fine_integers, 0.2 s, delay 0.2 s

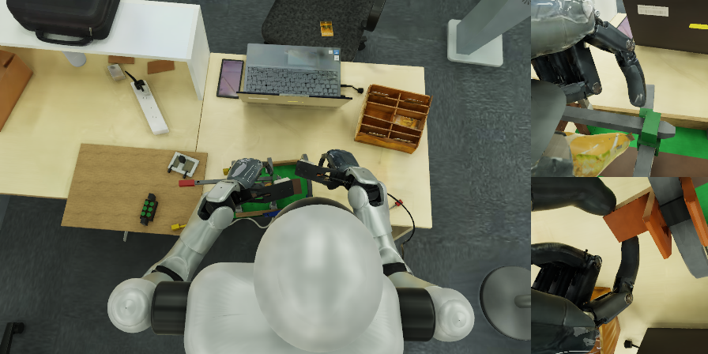R 408 -109 136, -4 35 -93, 99 10 0, 21, tips 28 113 123, 18 141 135, 2 107 74, -19 110 78, -39 109 74. L 366 46 190, 2 -46 -89, -100 -3 0, 27, tips 55 -112 114, 58 -146 129, 28 -105 67, 7 -114 72, -12 -119 68. Camera -21 46 1323, 33 1 -94, 3 -100 0
40775,-10945,13639,-19094,-21159,-3512,2071,2836,11288,12344,1801,14130,13471,198,10715,7406,-1950,11012,7757,-3949,10867,7430,36584,4566,18961,19842,-19276,4902,2741,5528,-11208,11441,5785,-14614,12882,2834,-10487,6743,723,-11399,7181,-1246,-11920,6791

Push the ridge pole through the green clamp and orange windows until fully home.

40772,-10948,13628,-19095,-21155,-3505,0,2835,11285,12346,1801,14124,13469,198,10716,7405,-1950,11012,7757,-3949,10867,7430,37467,3778,18183,19927,-19364,4849,3264,5531,-11280,11390,5779,-14592,12879,2834,-10487,6742,723,-11399,7181,-1246,-11920,6791
